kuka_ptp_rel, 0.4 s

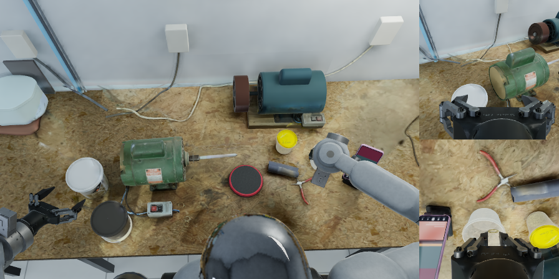R joints -8 23 -43 117 -45 11 -78, 462 -336 112, 39 -19 -90, 46 89 1, 21. L joints 143 -52 -113 -122 -52 35 51, 303 456 280, 74 -30 -60, -39 -92 -1, 102. Camera -41 46 1210, 48 0 -88, -3 -100 -2

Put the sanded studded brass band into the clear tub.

R: PTP_REL {A1 1.69, A2 -1.32, A3 -2.05, A4 -1.06, A5 0.66, A6 0.71, A7 1.85}
R: GRIP(18.0)
